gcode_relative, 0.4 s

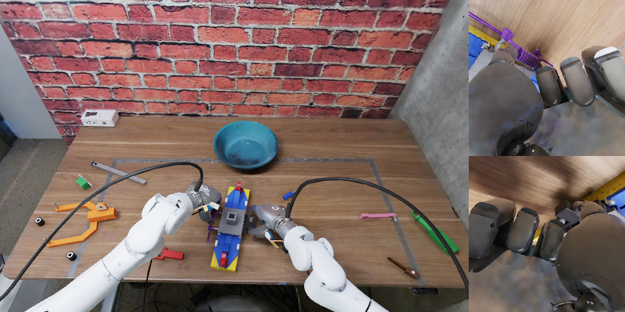R 491 -36 32, 10 46 -88, -99 16 -2, 19, tips -18 -142 245, -16 -170 246, -3 -137 150, 18 -140 143, 34 -151 127. L 510 88 61, -2 1 -100, 99 -11 -2, 29, tips -45 147 237, -45 185 237, -19 146 142, 0 150 131, 19 159 122. Camera 41 8 890, 66 1 -75, 2 -100 0

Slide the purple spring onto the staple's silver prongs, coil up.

T1 G91 G1 X0.0 Y0.0 Z0.0 A0.0 B0.0 C0.0 S0.0
T2 G91 G1 X-0.7 Y-5.6 Z0.0 A0.0 B0.0 C0.0 S0.0
